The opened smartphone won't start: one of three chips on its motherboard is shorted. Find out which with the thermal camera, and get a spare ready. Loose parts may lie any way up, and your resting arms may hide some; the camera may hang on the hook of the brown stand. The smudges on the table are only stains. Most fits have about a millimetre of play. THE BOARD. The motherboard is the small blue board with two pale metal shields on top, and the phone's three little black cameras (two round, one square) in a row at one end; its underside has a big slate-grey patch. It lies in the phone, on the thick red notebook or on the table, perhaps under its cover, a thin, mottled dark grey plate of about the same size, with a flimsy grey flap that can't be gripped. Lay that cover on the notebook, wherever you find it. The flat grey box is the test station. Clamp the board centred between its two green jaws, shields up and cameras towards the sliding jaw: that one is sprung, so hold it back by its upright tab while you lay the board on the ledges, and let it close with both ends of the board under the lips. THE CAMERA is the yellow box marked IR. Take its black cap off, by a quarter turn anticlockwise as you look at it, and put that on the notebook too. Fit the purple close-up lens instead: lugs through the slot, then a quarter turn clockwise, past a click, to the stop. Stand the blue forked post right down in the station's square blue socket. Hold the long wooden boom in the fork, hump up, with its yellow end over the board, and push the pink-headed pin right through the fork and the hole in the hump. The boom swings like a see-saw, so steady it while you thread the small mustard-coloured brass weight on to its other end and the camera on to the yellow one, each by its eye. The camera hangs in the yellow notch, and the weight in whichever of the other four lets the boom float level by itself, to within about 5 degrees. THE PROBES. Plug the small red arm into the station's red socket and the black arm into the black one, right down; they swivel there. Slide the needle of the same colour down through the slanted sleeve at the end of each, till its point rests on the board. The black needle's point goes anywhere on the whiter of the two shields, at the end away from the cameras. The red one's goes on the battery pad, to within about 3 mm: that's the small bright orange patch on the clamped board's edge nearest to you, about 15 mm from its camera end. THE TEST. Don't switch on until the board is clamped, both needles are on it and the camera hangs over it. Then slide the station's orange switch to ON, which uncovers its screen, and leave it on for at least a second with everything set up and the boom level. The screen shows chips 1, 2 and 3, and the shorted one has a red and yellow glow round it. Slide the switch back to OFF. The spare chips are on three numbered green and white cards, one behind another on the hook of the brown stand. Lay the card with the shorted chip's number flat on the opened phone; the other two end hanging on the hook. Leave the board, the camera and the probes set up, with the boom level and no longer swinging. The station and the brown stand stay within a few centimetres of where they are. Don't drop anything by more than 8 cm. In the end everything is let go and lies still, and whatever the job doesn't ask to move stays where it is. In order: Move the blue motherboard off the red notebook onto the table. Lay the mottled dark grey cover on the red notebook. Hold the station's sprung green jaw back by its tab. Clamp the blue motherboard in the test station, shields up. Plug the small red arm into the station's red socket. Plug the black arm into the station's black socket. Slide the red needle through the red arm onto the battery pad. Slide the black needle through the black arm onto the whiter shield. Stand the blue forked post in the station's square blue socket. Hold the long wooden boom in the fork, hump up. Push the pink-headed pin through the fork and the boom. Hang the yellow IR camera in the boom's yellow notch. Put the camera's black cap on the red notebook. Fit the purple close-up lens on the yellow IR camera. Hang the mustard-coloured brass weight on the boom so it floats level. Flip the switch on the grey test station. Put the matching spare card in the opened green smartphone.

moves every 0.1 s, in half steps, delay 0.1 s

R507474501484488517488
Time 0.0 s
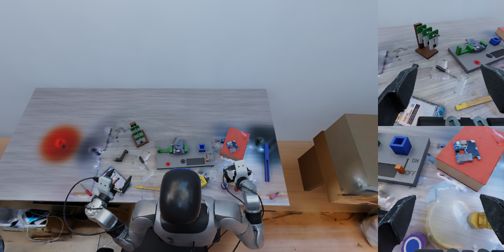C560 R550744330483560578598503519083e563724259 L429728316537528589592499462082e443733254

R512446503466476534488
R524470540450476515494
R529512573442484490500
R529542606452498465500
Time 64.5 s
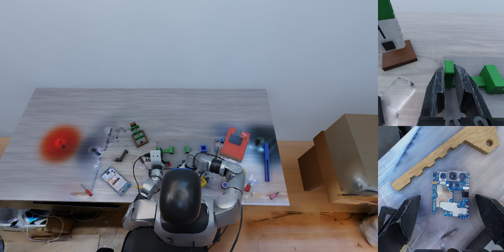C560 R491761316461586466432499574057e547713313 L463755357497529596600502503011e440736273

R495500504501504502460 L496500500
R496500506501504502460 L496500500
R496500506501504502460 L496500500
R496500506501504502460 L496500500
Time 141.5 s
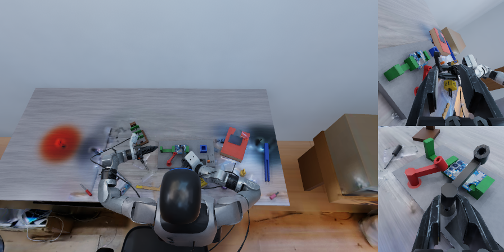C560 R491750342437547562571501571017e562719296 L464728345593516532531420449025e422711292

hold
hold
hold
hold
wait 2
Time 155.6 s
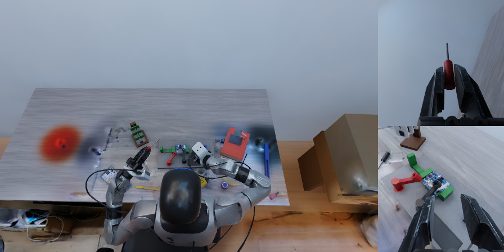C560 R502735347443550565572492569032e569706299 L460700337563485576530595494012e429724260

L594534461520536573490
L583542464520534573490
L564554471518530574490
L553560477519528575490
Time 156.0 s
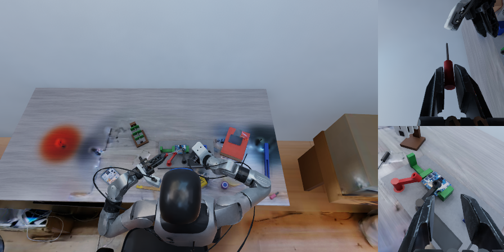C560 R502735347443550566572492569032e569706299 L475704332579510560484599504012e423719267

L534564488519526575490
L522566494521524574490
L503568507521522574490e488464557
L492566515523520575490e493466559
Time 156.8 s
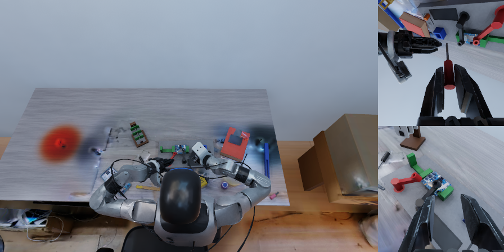C560 R502735347443550566572492569032e569706299 L480720336557562553418541540012e418705286

L456532548520506550490
L480530527508502525490
L496528515499500507490
L501520515
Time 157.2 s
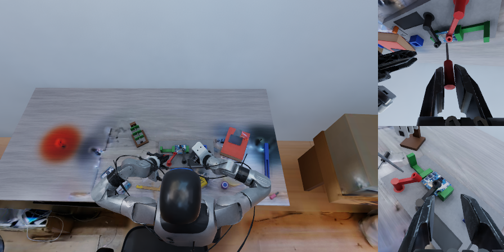C560 R502735347443550566572492569032e569706299 L475726343542569558413514547012e420704292

L501510511
L499502507
L497496508
L497494508
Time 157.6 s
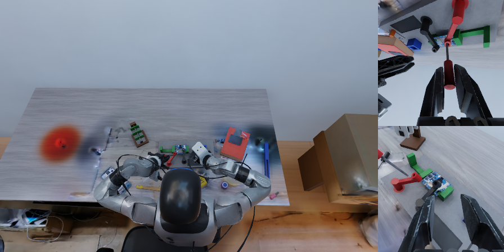C560 R502735347443550566572492569032e569706299 L476729344542570558413514547012e420705293

L498492505
L498492505
L498492505
L498492505
L498492505
L498492505
L498492505
L498492505
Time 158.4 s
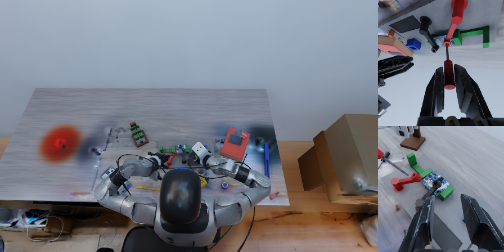C560 R502735347443550566572492569032e569706299 L475729344542570558413514547012e420706293

L499494503
L499494503
L499494503
L499496503
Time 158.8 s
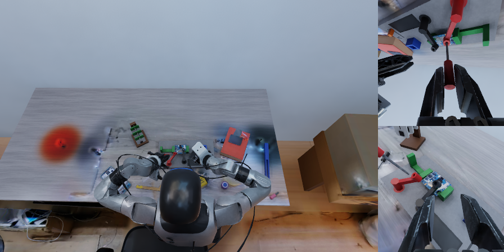C560 R502735347443550566572492569032e569706299 L475728344542570558413513547012e420705293

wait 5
L500500504
L503502507
L506504508
L507510505
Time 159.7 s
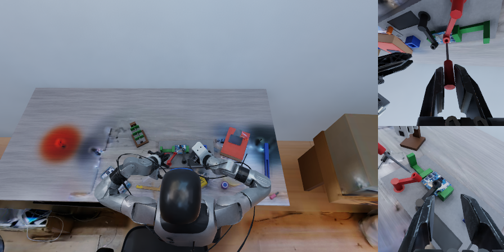C560 R502735347443550566572492569032e569706299 L476728345542569559413513547012e421706294

L504508505
L503506501
L502504499
L502504499
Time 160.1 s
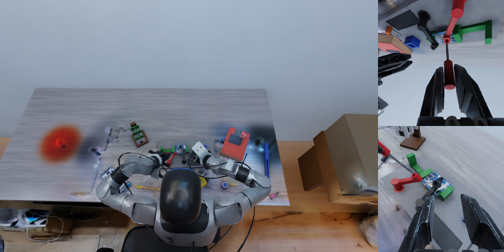C560 R502735347443550566572492569032e569706299 L476728346542569559412513547012e421706295

L502504499
L502504499
L501504497
L503504496
L503504496
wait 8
L499498503
L498498505
L498500505
L499502503
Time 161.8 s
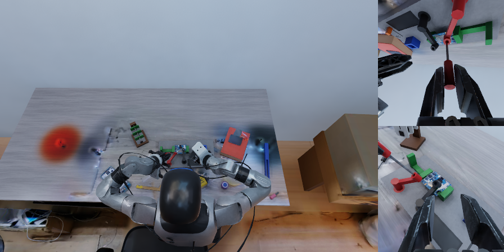C560 R502735347443550566572492569032e569706299 L476729346542570558413513547012e422707295

L501502502
L501504502
L501504502
L499504503
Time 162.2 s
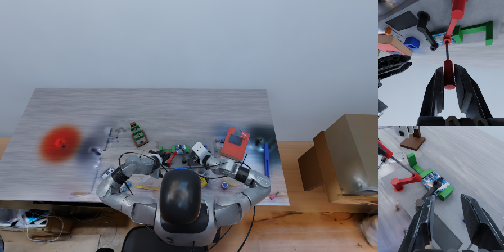C560 R502735347443550566572492569032e569706299 L477729346542570558413513547012e422707295

L499504503
L502504504
L502504504
L502504504
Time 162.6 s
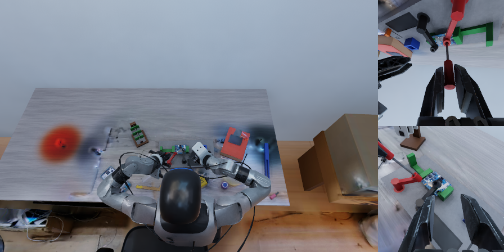C560 R502735347443550566572492569032e569706299 L477730347542570558413513547012e422708296

L501504506
L503506505
L503504505
L503506505
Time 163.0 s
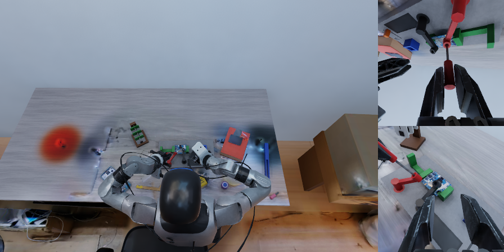C560 R502735347443550566572492569032e569706299 L477731347542570558413513547012e423709296

L503506505
L503504505
L503504505
L503506505
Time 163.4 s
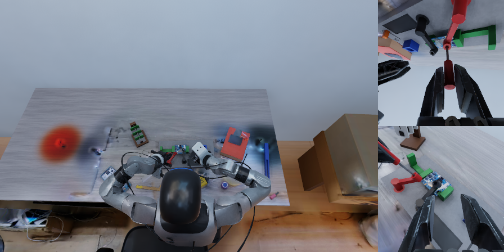C560 R502735347443550566572492569032e569706299 L478733348542570558413513547012e423710296

L503504505
L503504505
L503506505
L503504505
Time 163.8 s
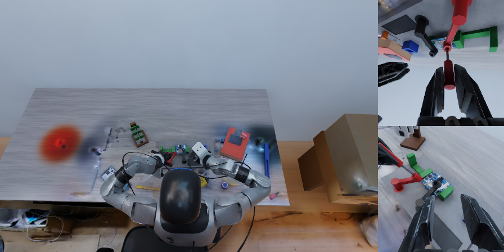C560 R502735347443550566572492569032e569706299 L478734348541570558413513547012e424710297

L503506505
L503506505
L503504505
L503504505
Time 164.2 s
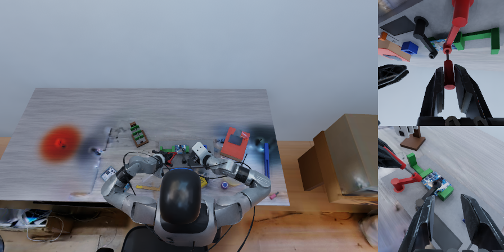C560 R502735347443550566572492569032e569706299 L479735349542570558413513547012e424712297

L503506505
L502504504
hold
hold
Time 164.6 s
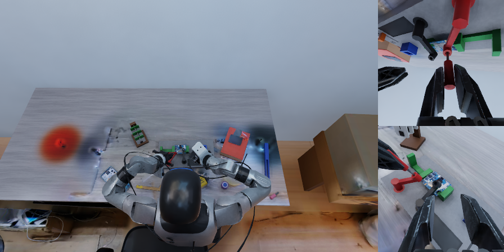C560 R502735347443550566572492569032e569706299 L479736349541570558413513547012e425712297

hold
hold
L503500501500502500490
L502500499500504500490
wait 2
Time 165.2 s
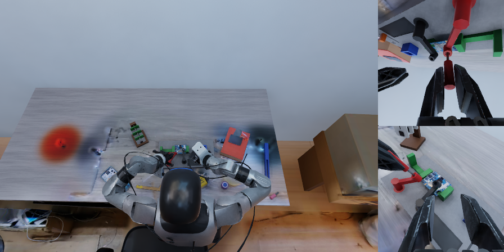C560 R502735347443550566572492569032e569706299 L479736349542570557413514548012e425712297

hold
hold
hold
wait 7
L500500500500500500540
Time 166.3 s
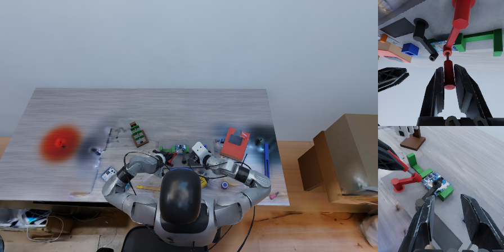C560 R502735347443550566572492569032e569706299 L479736349543570557413513548012e425712297

L500500500500500500540
L500500500500500500535
L500500500500500500515
hold
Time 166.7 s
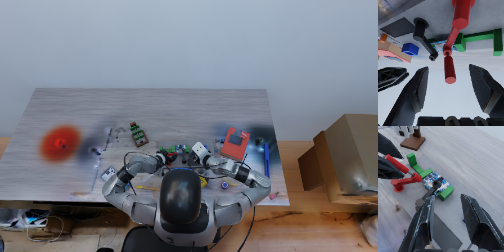C560 R502735347443550566572492569032e569706299 L479736349543570557413513548054e425712297

hold
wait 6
R496502497 L492486488
R494504496 L482472477
R494504496 L482464467
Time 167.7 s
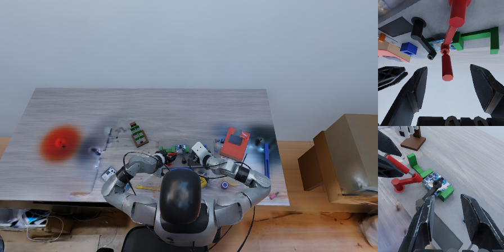C560 R501735347443550565572492569032e569706299 L478735349541570559413511548055e424711296

R498504496 L486460462
R501504497 L518446469487510469479
L551434473478516442479
R501504497 L565420478472520425488
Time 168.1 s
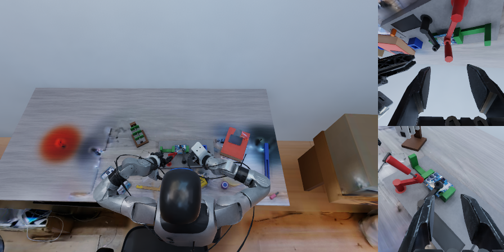C560 R501735347443549565572493569032e569707299 L477727344549568555416520550041e420705292

L561410479471518423500
L553400481469518422500
L549390481470518419500
L537382484470516419500
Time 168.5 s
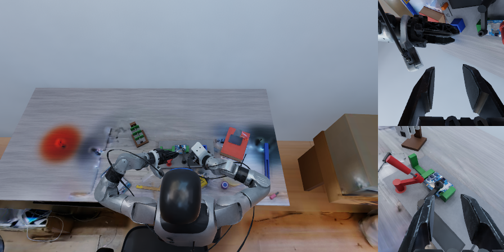C560 R501735347443550565572493569032e569707299 L486712341580546539440562551034e421706293

L530374488470516419500
L513368498469512417500
L500368504467510418500
L484372512465508419500
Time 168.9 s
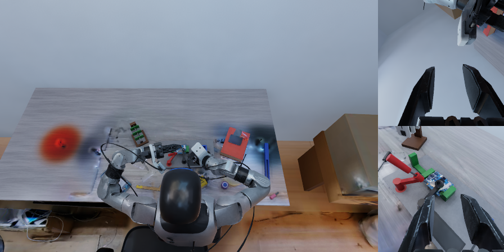C560 R501736347443550565572492569032e569707299 L490692341596509527480589542034e422708296

L473372518467506418500e519524515
L458382527464502417500e519530511
L448386534465500419500
L434402543464496422500
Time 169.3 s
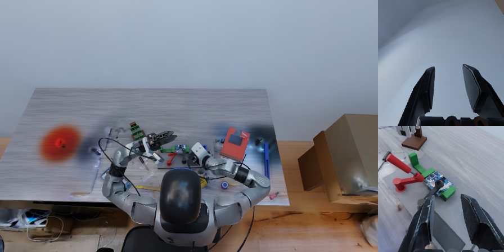C560 R501736347443550565572492569032e569707299 L486673344591468528526594524034e425712298

L425412547463494420500
L416430552462490423500
L411446554461488423500
L406470559458486427500
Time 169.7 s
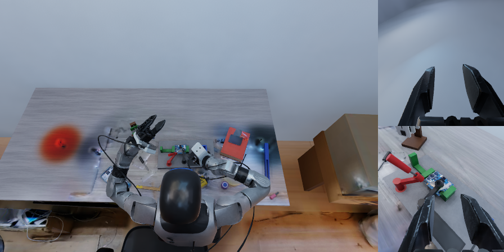C560 R501736347443550565572492569032e569707299 L474660353566438543565575509034e427715298

L404490558456484428500e521532497
L404518558455480431500e521536492
L404538553454476433500
L412564547451474439500
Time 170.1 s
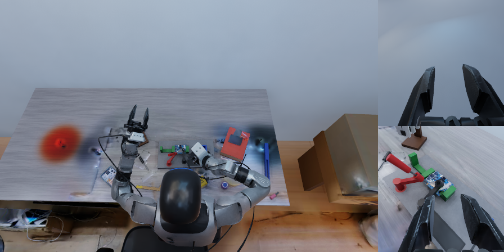C560 R501736347443550565572492569032e569707299 L455662364524432569593537504034e430721297

L417582540450474442500
L427606529447472446500
L436620520443472447500
L452636506442472453500
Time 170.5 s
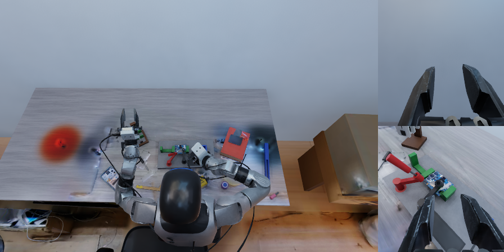C560 R501736347443550565572492569032e569707299 L442676368492452587599509514034e433726293

L462646496441474457500e540540481
L478652482442476464500e546542476
L487650473444476467500
L500648460443480474500
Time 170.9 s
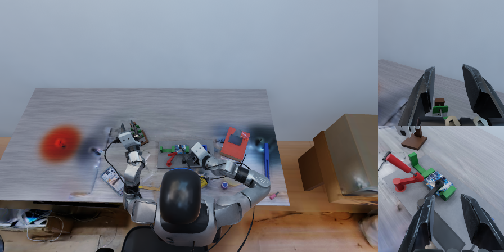C560 R501736347443550565572492569032e569707299 L434706364464495593593490535034e441734288

L510648453444482476500
L522644445445486478500
L529640441446488480500
L537634435447492481500
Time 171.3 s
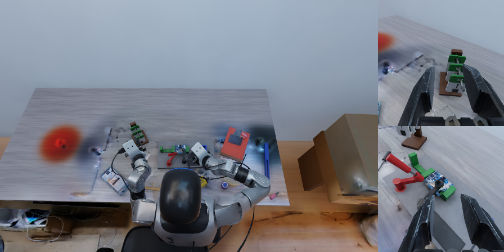C560 R501736347443550565572492569032e569707299 L435729355455529584586490550034e448738283

L544632430447496483500
L555626425448500485500
L560624422448504485500
L548576452469506491500
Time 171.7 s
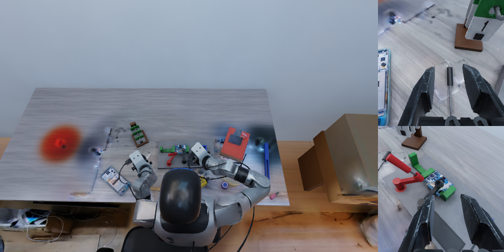C560 R501736347443550565572492569032e569707299 L440752341453559566581499558034e455741275

L532532483488508494500
L522504500499506498500
L519500502
L519500502
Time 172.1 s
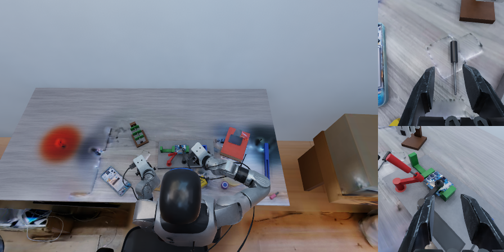C560 R501736347443550565572492569032e569707299 L443759336456566560582503558034e458741271

L519500502501506497500
L518502500501506497500
L519500502501506497500
L519500502501506497500
L518500500499506498500
L521502501499506498500
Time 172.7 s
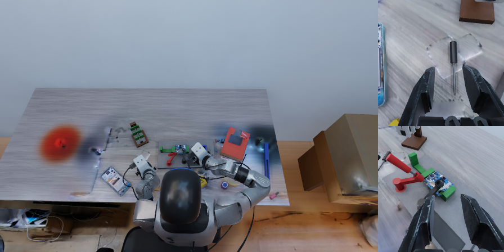C560 R501736347443550565572492569032e569707299 L443759336455566560582503558034e458741271

L518500500502506499500
L519500502501506497500
L519500502501506497500
L519498502501506497500
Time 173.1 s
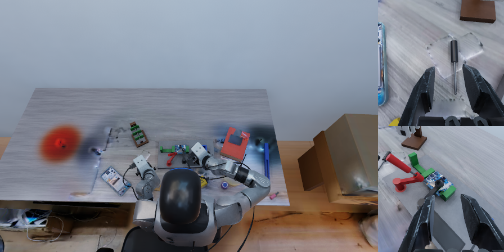C560 R501736347443550565572492569032e569707299 L443759336456566560582503557034e458741271

L518500500502506499500
L518500500502506499500
L518500500501506497500
L517498503501506497500
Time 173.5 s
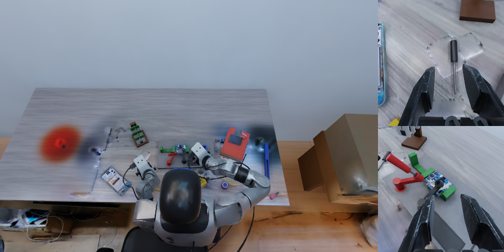C560 R501736347443550565572492569032e569707299 L443759336455567560582503558034e458741271

L519498502501506497500
L516498501
L518500500501506497500
L519500502501506497500
L519498502501506497500
L519498502501506497500
L514508511501506497500
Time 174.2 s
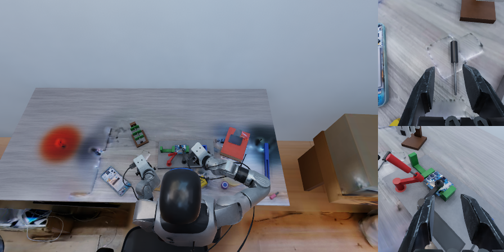C560 R501736347443550565572492569032e569707299 L443759336455566560582504558034e458741272

L510516520
L507522523502504499500
L509520522
L510516520502502499500
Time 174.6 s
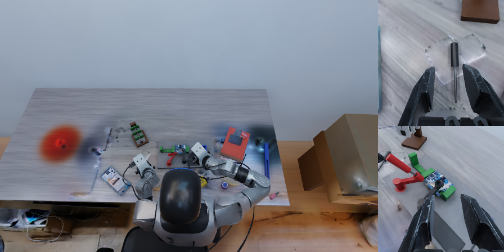C560 R501736347443550565572492569032e569707299 L441762339455567559581503558034e457741272

L511508514
L512506510
L513504509
L512506512
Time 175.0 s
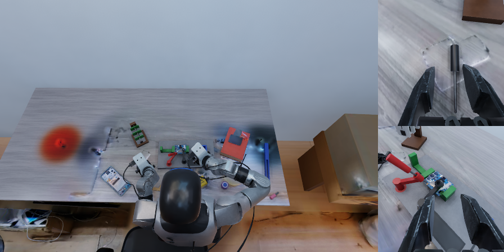C560 R501736347443550565572492569032e569707299 L440764341455567559581503559034e456741273

L514506511
L512506512
L514504511
L514502511
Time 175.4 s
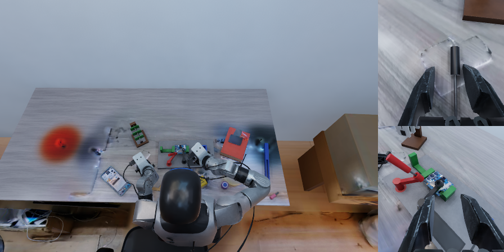C560 R501736347443550565572492569032e569707299 L440765342455567559581503559034e456741274

L516502506
L517502503
L519502502
L518502500
